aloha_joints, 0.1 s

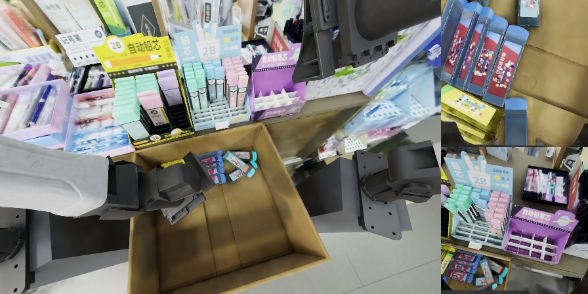R joints -4 64 67 -59 29 33, 172 -213 342, 66 20 -73, 31 -95 2, 55. L joints -14 117 48 -2 -6 -17, 51 76 34, 15 -32 -93, -90 -44 0, 48. Camera -42 -28 519, 48 -7 -88, -14 -99 0
[-0.242, 2.039, 0.844, -0.029, -0.107, -0.297, 0.64, -0.065, 1.110, 1.163, -1.024, 0.498, 0.584, 0.75]

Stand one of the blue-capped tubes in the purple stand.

[-0.240, 2.097, 0.845, 0.002, -0.106, -0.296, 0.64, -0.065, 1.110, 1.163, -1.024, 0.498, 0.584, 0.76]
